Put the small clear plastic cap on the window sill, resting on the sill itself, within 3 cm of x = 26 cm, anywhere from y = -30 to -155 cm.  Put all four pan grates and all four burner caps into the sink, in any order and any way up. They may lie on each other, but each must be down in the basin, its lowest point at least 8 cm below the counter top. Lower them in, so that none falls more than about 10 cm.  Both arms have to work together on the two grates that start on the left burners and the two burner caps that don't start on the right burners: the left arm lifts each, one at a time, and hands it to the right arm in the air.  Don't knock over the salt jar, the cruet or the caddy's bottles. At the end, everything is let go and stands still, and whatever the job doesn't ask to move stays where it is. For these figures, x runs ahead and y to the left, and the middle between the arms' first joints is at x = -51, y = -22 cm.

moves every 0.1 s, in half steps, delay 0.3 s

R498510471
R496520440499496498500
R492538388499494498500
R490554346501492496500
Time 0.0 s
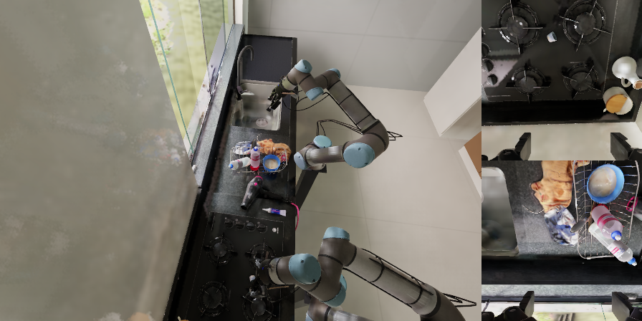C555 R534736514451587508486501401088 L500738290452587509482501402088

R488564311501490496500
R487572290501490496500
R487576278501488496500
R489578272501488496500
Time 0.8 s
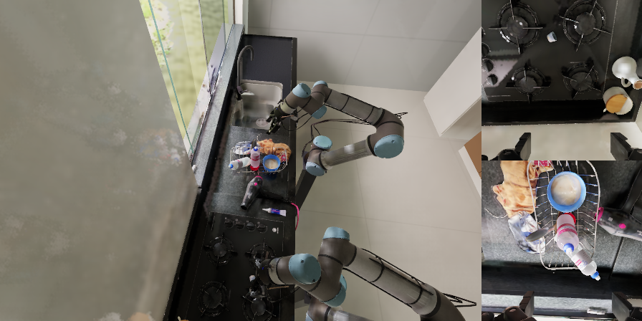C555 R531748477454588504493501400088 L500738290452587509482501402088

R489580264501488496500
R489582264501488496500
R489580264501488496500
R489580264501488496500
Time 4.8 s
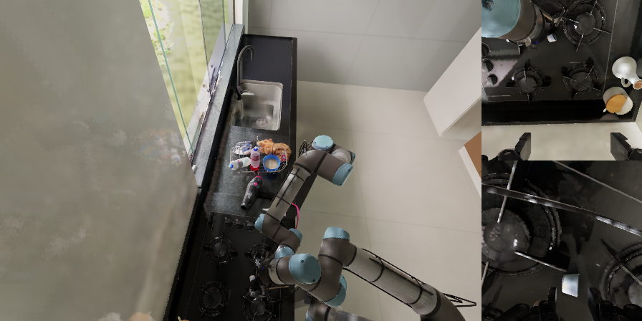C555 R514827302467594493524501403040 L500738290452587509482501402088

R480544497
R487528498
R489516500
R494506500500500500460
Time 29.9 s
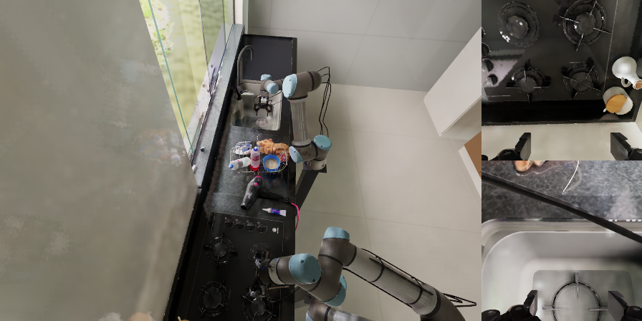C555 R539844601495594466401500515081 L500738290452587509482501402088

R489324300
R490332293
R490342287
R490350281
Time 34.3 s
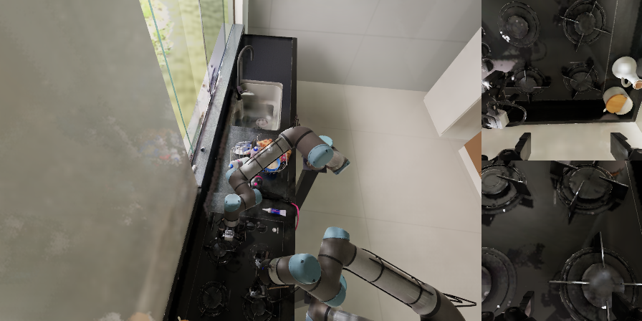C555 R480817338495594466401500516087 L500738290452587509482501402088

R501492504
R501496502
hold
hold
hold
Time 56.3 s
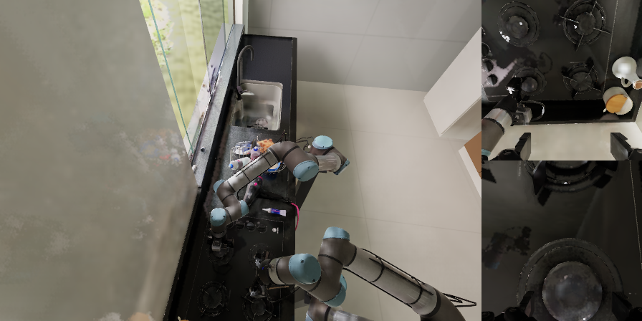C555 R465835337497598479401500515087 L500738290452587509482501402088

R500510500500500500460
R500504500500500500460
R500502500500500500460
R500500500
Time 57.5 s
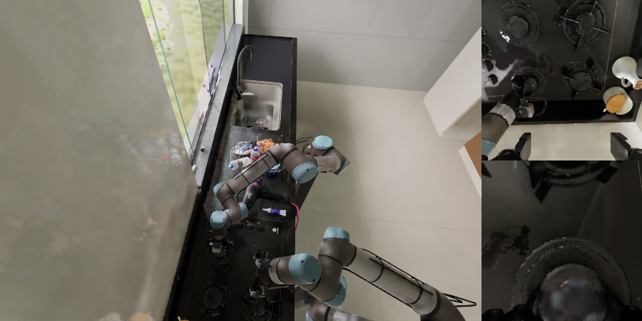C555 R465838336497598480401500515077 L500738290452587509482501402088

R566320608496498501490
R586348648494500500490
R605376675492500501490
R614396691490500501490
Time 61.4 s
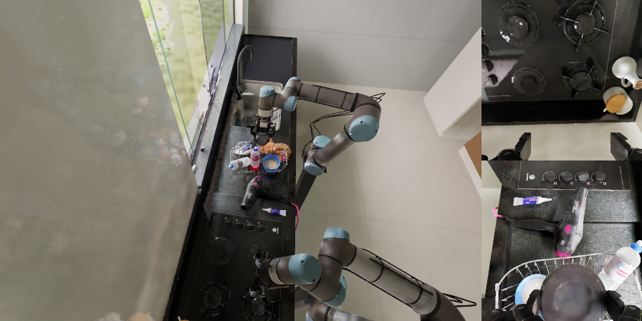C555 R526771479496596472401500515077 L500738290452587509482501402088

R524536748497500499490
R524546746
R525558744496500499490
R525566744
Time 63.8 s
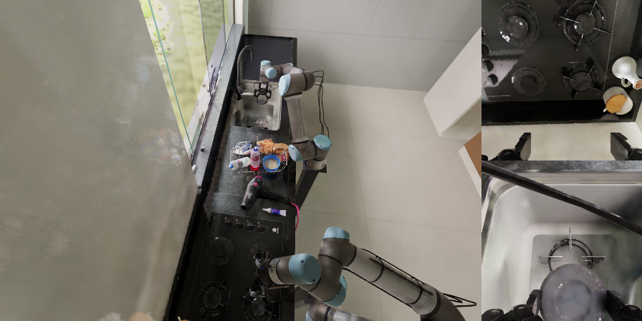C555 R540841637495593464401500515077 L500738290452587509482501402088

R497734539
R498720530
R498684520
R500652513
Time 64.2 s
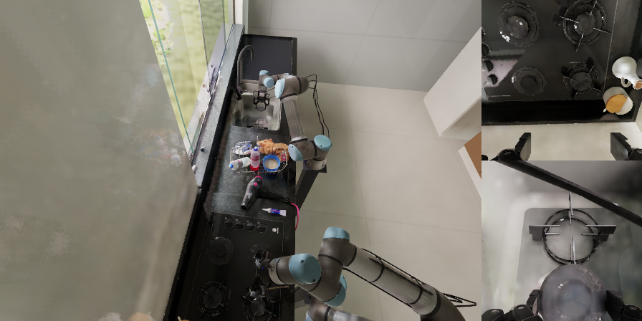C555 R540869646495593463401500515077 L500738290452587509482501402088

R500604506498500501514
R501566504498500501511
R501538502498500501511
R500520500500500500511
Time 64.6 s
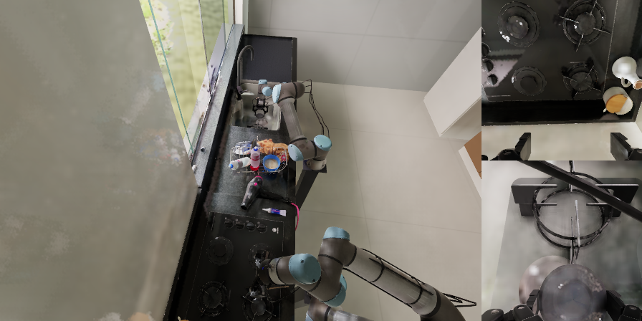C555 R540890649495593463401500515077 L500738290452587509482501402088

R500512500500500500511
R502508499
R502506499
R502504499
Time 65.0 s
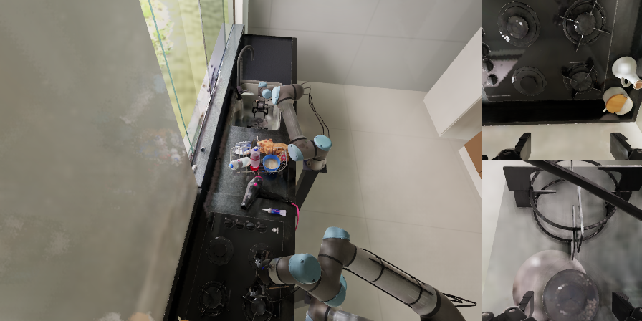C555 R540898649494593463401500515088 L500738290452587509482501402088

hold
hold
hold
hold
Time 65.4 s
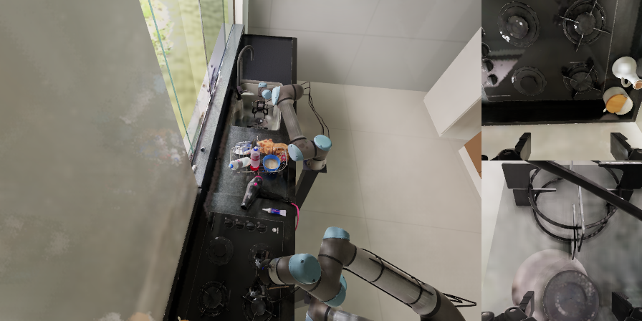C555 R540899649494593463401500515087 L500738290452587509482501402088

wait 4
R501458508
R502418516
R502352506
R502298495
R504262463
R504244433
R501240402
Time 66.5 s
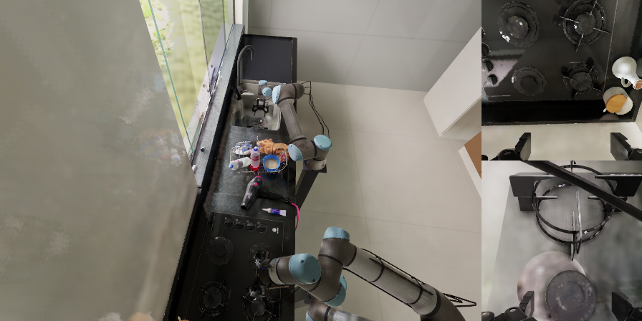C555 R540894650495593463401500515087 L500738290452587509482501402088

R499242377
R493256348
R492268327
R489288302
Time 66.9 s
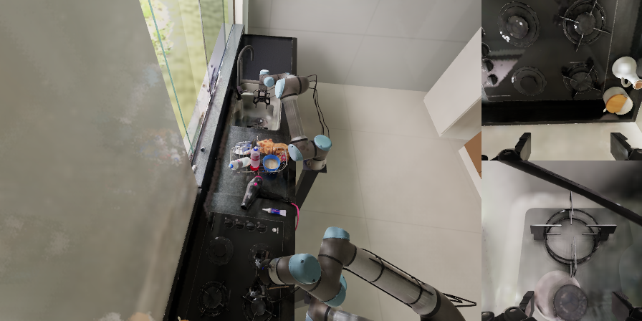C555 R541861644495593463401500515087 L500738290452587509482501402088

R487306284
R485326267
R483340256
R482350247
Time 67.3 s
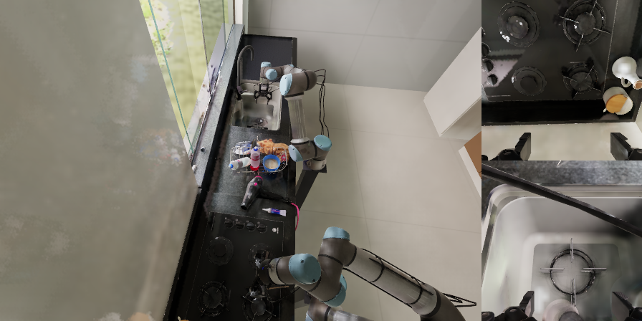C555 R540836628494593463401500515087 L500738290452587509482501402088

R481356244
R482362241
R482366239
R483372237
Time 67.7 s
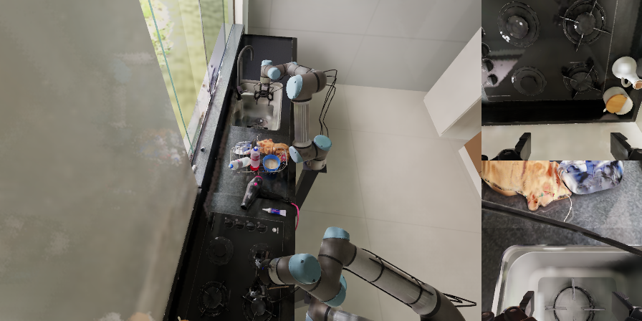C555 R538812597494593463401500515087 L500738290452587509482501402088

R482378235502500499500
R481388231504500499500
R481398226506500500500
R482412222506500500500
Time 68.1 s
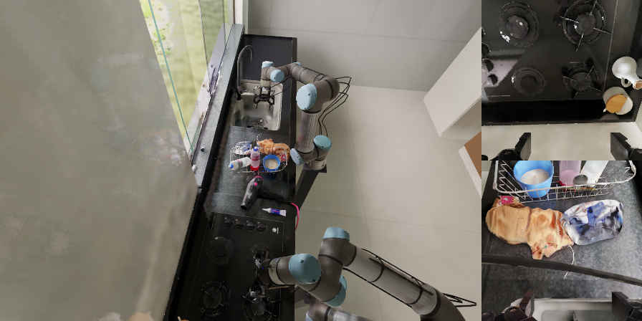C555 R535796566494593463401500515087 L500738290452587509482501402088

R481424220508500499500
R481440220510500499500
R482452222512500498500
R485468242512500498500
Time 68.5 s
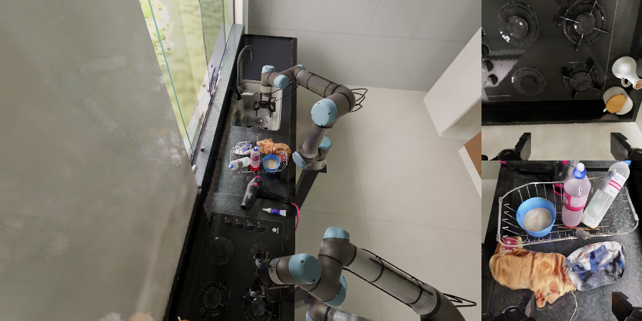C555 R533783534495594465401500515087 L500738290452587509482501402088

R487480265512500498500
R487492261513500500500
R486502250513500500500
R487514235513500500500
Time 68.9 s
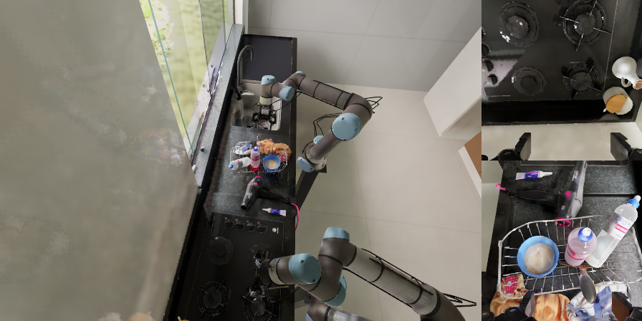C555 R530777501496595470401500515087 L500738290452587509482501402088

R487522224510500499500
R489532217508500499500
R491540212508500499500
R493548212506500500500
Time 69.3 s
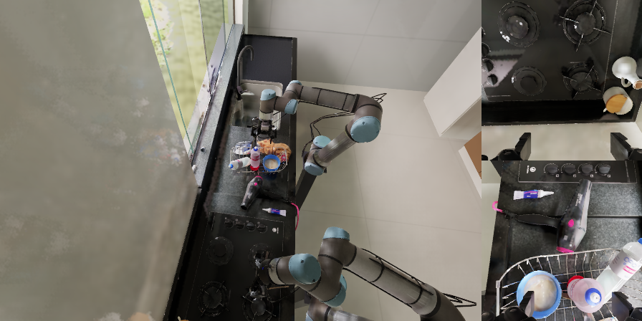C555 R528776476496597474401500515087 L500738290452587509482501402088

R495556211
R495562211
R498568212
R498574212
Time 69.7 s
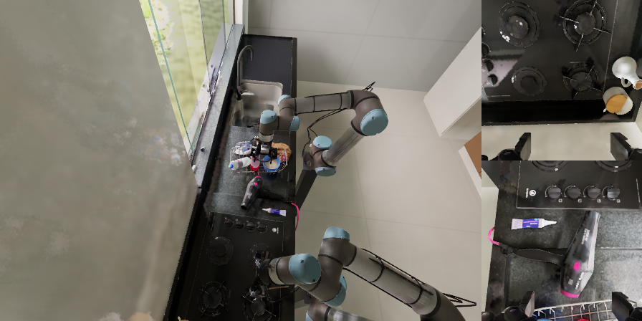C555 R526781438497598478401500515087 L500738290452587509482501402088

R500578213
R500580213
R501582215
R501586215
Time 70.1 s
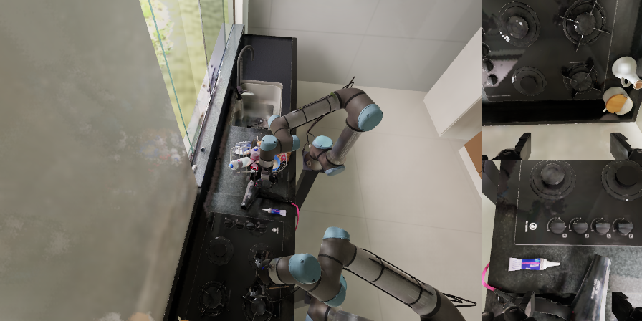C555 R525788404497598479401500515087 L500738290452587509482501402088

R502590217
R501614232
R500638248
R499652301
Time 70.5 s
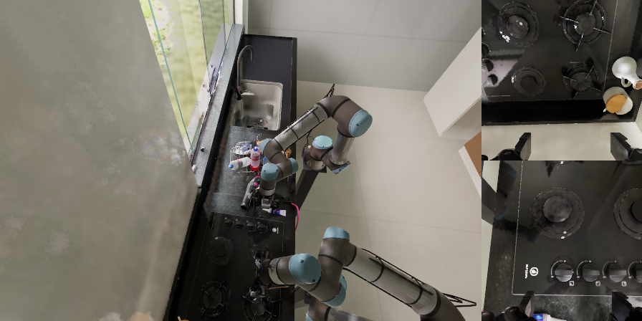C555 R524797374497598479401500515087 L500738290452587509482501402088

R500656349
R502620404
R501582444
R502548470
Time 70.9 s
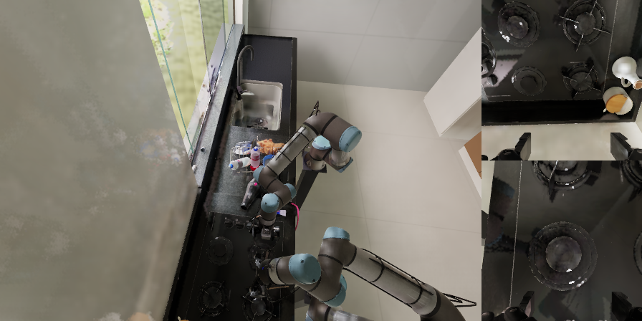C555 R523813341497598479401500515087 L500738290452587509482501402088

R501524485
R502510493
hold
R501494502
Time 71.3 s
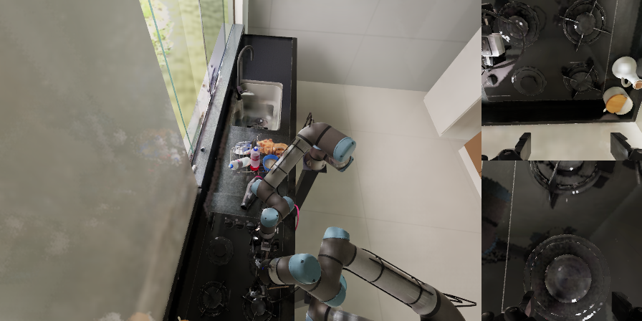C555 R523825332497598479401500515087 L500738290452587509482501402088

R499492504
R499492504
R499492504
R499492504
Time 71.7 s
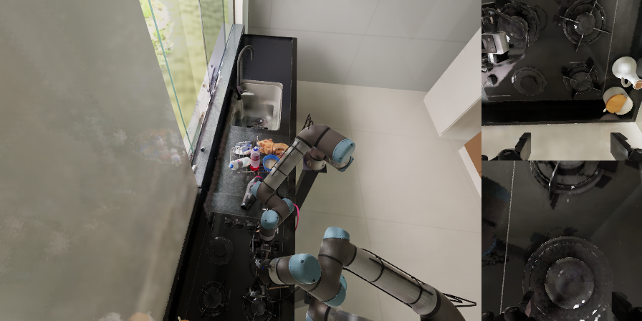C555 R524826331497598479401500515087 L500738290452587509482501402088

R499494504
hold
hold
hold
hold
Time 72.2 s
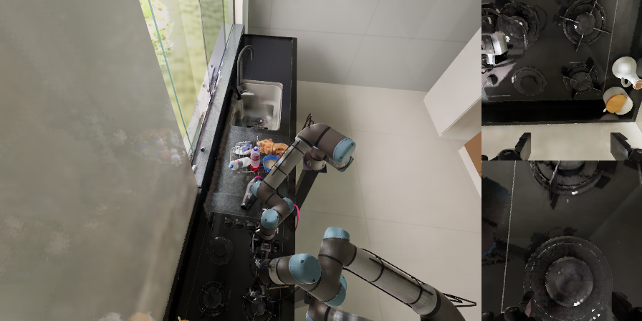C555 R524825331497598479401500515087 L500738290452587509482501402088

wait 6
R500520494
R500538489
R501556485
R502570480
R500572481
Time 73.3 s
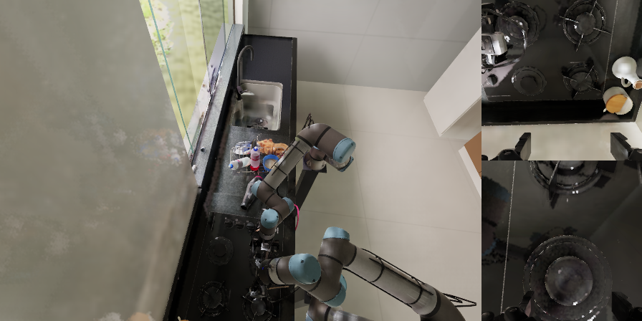C555 R523826331497598479401500515087 L500738290452587509482501402088

R500570483
R500558487
R500546489
R500528494
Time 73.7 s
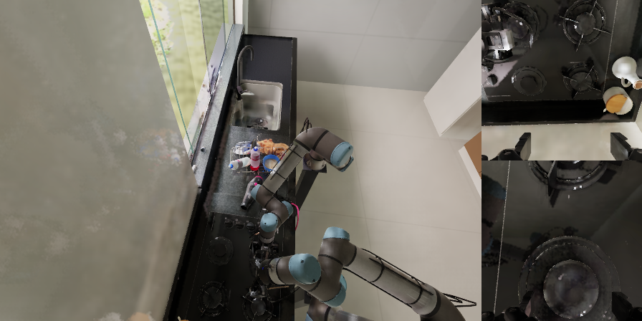C555 R523832329497598479401500515087 L500738290452587509482501402088

R501516496
R499506498502500499460
R500502500502500499460
R500498500502500499460
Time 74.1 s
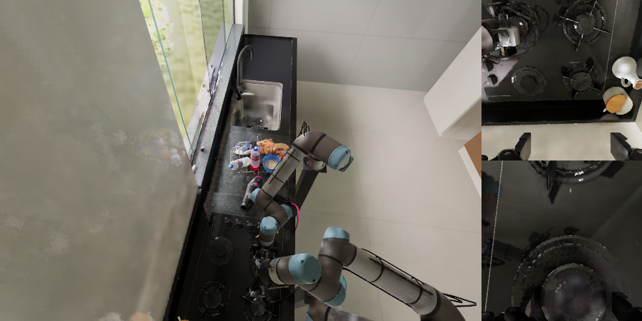C555 R524839328497598479401500515087 L500738290452587509482501402088

hold
R500496500500500500460
R500496500500500500460
R500470500500500500460
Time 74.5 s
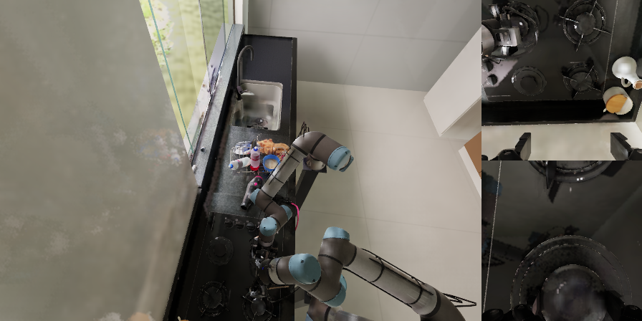C555 R523840328497598480401500515076 L500738290452587509482501402088

R500442500500500500460
R500390500
R498344501
R498318530
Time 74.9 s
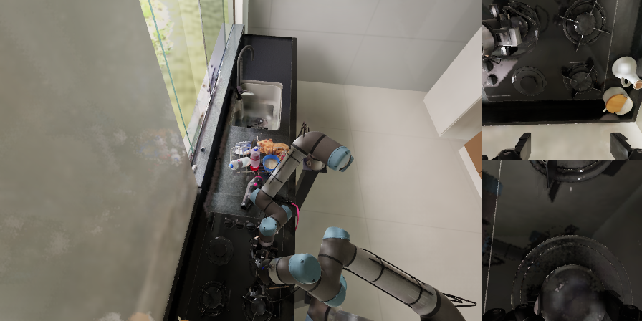C555 R524839328497598480401500515075 L500738290452587509482501402088

R498302560496500501490
R498322613
R497346654492500503490
R499376689492500501490
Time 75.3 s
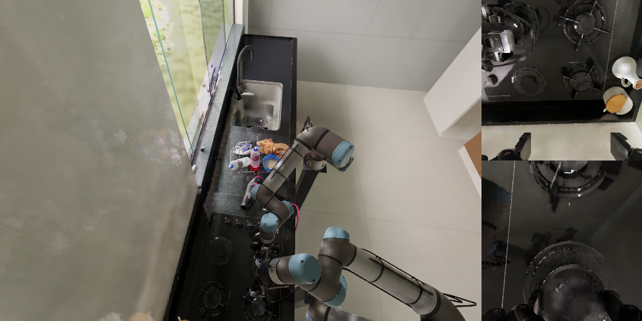C555 R524827328497598480401500515075 L500738290452587509482501402088

R498394709490500501490
R499406719490500501490
R499412725490500501490
R500418723492500501490
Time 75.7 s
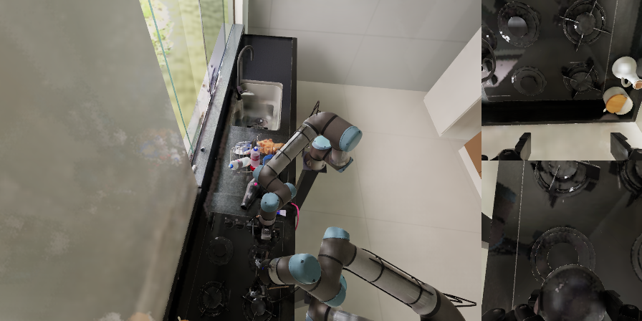C555 R523805345497597478401500515075 L500738290452587509482501402088

R500420721492500503490
R501430693492500503490
R502440667494500502490
R503458616
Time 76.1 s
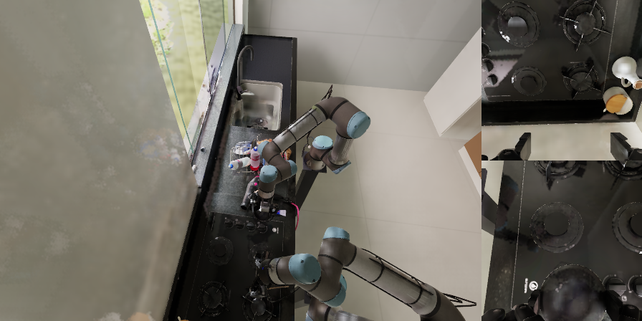C555 R522795368497597475401500515075 L500738290452587509482501402088

R503474573
R502486542
R501492521
R501496508
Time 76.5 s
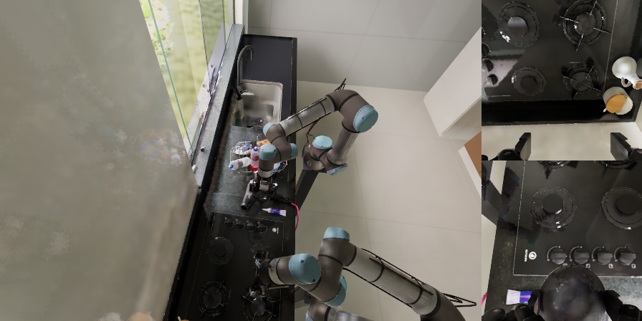C555 R522787391496596472401500515075 L500738290452587509482501402088

hold
R501500496
R500502494
R500502494
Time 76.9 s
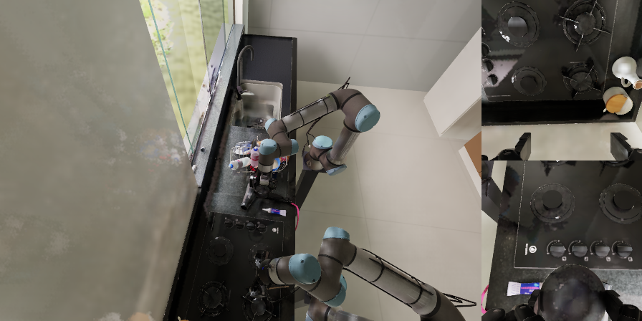C555 R522785396496596471401500515075 L500738290452587509482501402088

R500502494
R498502494
R499502496
hold
hold
